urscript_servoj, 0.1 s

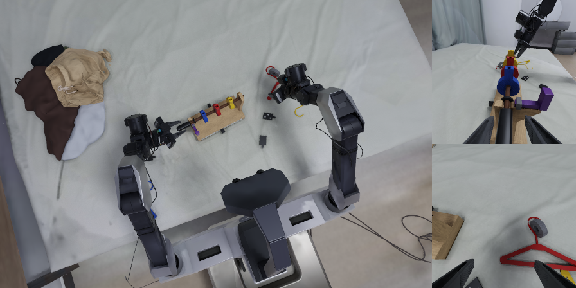R joints 1 116 -71 0 9 -14, 465 -295 138, 44 18 -88, 31 -95 -3, 68. L joints -9 118 -80 4 -50 54, 437 130 205, 17 -83 -53, -98 -22 3, 35. Camera 173 82 1302, 14 -5 -99, -34 -94 0
servoj([0.0198, 2.0172, -1.2469, -0.0001, 0.1511, -0.2481]) # right
rq_move(71) # right
servoj([-0.1637, 2.0667, -1.3889, 0.0779, -0.8728, 0.9451]) # left
rq_move(160) # left

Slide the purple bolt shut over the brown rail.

servoj([0.0959, 2.1295, -1.3530, -0.0179, -0.1015, 0.0362]) # right
servoj([-0.2966, 1.8420, -1.1144, -0.1511, -0.6308, 0.7044]) # left
rq_move(157) # left
